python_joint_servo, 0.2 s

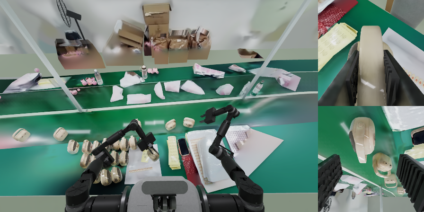R joints -45 84 122 -73 19 117 92, 676 -379 197, 20 54 -82, -94 34 -1, 58. L joints -134 -83 146 -96 -85 95 62, 380 75 185, -52 -47 -71, -68 73 1, 20. Camera -42 9 1266, 64 1 -77, -1 -100 -2
right.servo_j([-0.787, 1.471, 2.128, -1.266, 0.327, 2.049, 1.597])
right.gripper.move(0.058)
left.servo_j([-2.330, -1.440, 2.551, -1.679, -1.479, 1.655, 1.088])
left.gripper.move(0.020)

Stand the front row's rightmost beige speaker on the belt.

left.servo_j([-2.346, -1.441, 2.486, -1.591, -1.430, 1.575, 1.032])
left.gripper.move(0.000)
